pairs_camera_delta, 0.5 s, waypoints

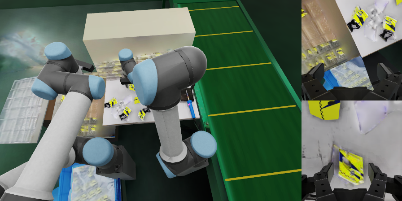R -127 -99 1083, 2 48 87, -100 3 0, 56. L -319 -30 800, 2 49 87, 93 31 -19, 85. Camera 924, -1 -48 -88

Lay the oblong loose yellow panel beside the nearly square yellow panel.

R: position x=+0 y=+3 z=+3 rotation rx=-0.1 ry=+0.0 rz=+0.0 | L: position x=+0 y=+0 z=+0 rotation rx=+0.0 ry=-0.1 rz=+0.0 grip=-1
